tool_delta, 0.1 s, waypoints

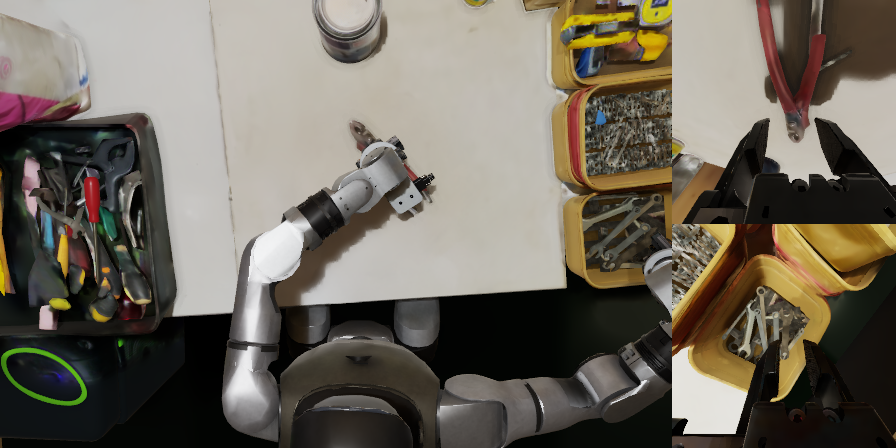R 467 750 -112, 44 89 12, 63 -21 -75, 24. L 27 829 41, 1 98 19, -82 12 -56, 49. Camera 874, -6 99 -9, 100 6 0

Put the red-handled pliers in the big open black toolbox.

R500499500500500501501 L500505524500498501501
